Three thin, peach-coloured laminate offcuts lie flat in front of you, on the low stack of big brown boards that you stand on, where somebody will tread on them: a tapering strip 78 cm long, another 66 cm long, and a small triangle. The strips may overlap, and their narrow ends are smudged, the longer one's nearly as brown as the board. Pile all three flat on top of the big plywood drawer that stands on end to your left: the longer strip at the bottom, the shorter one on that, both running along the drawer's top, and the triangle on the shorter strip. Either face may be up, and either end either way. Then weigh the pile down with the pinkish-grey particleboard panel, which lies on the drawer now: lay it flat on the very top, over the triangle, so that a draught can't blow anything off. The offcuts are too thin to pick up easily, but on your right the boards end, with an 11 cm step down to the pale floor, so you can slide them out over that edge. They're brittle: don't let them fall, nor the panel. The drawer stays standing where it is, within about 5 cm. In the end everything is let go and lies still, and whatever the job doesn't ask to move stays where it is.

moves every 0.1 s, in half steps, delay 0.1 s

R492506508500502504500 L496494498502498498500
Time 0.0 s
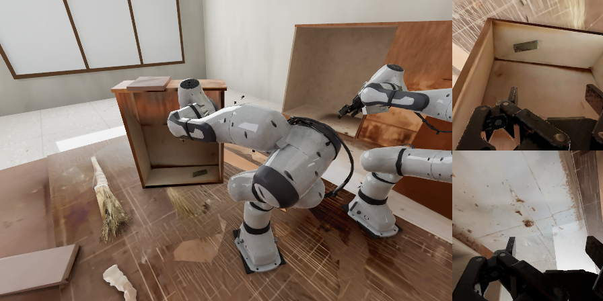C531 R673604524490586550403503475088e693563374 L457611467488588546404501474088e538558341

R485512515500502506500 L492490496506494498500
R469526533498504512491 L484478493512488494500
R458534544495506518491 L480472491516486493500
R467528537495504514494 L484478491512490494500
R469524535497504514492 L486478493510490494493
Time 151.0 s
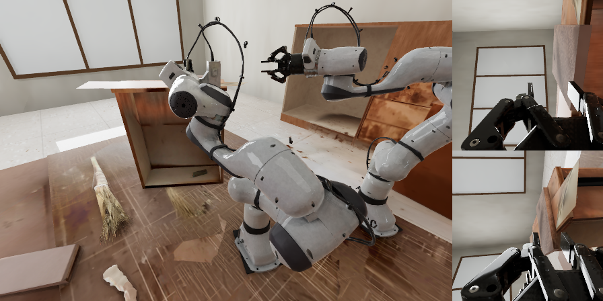C531 R537526474419513558511599492032e698538419 L464532458490497599500600503050e547586323

hold
hold
hold
hold
hold
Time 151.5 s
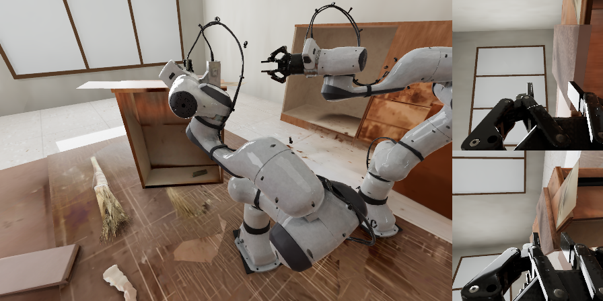C531 R537526474419513558511599492032e698538419 L464532458490497599500600503050e547586323

done
